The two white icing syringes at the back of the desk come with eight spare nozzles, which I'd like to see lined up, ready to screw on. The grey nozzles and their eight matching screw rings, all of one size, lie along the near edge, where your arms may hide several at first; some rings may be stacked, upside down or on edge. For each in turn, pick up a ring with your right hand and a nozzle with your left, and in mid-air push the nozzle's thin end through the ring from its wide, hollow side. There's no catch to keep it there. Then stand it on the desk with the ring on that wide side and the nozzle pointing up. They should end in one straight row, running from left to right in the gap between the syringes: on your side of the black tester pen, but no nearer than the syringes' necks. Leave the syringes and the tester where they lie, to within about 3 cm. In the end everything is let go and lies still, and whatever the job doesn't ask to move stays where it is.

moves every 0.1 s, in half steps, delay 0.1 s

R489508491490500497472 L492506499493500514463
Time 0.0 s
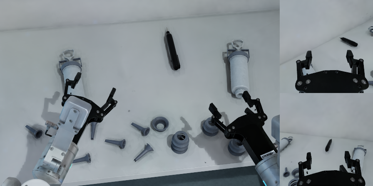C554 R546662366461496592592497539071e596670229 L478657374534494594591527468071e427665236

R479516485482500493472 L484512497488500527463
R454528465465498486481 L468518494479504553473
R439544452451498481500 L456528493469506572492
R427538443449498481500 L442522494469514582500
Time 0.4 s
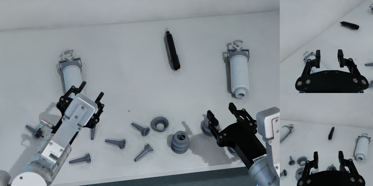C554 R539671360462523590592498539044e594670230 L472664372533523592577550460035e419658240

R427536445447498483500 L444524492465524584500
R442518462463498488500 L436524496463530582500
R461506480478500493500 L434522498461534580500
R483502491490500495500 L432524500457542575500
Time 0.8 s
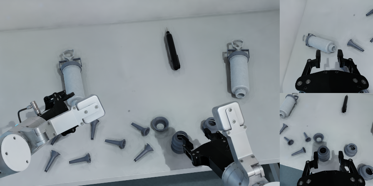C554 R528678351466552578592500540044e587672234 L461674369526566571528565429035e407639253

R490496497 L436520500458548569500
L436520502454552561500
L444524498450556555500
Re516496507 L446522501451556547500
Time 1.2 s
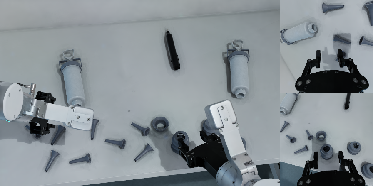C554 R527677351466553578592500540044e585672236 L449681366510593534471536411035e411622270

Re517496509 L450524499449556539500e590404596
L464516502460542526500e585406578
L459500509473530522500e584428559
L475494510489512513500
